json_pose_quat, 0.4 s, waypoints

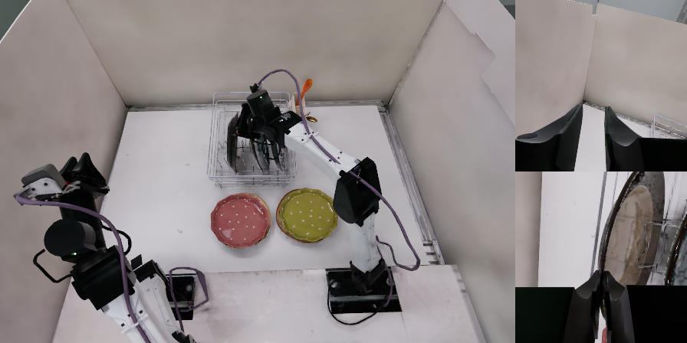R 440 68 225, 61 53 -59, 13 -80 -58, 5. L 179 370 468, 90 33 30, 28 -94 18, 23. Camera -163 12 968, 52 -1 -86, -3 -100 -1
{"right": {"position": [0.440, 0.068, 0.225], "rotation": [0.313, -0.891, 0.040, -0.326], "gripper": 0.005}, "left": {"position": [0.179, 0.370, 0.468], "rotation": [0.063, -0.571, -0.158, -0.803], "gripper": 0.023}}

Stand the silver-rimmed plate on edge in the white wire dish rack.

{"right": {"position": [0.441, 0.069, 0.227], "rotation": [0.315, -0.890, 0.040, -0.328], "gripper": 0.028}, "left": {"gripper": 0.022}}
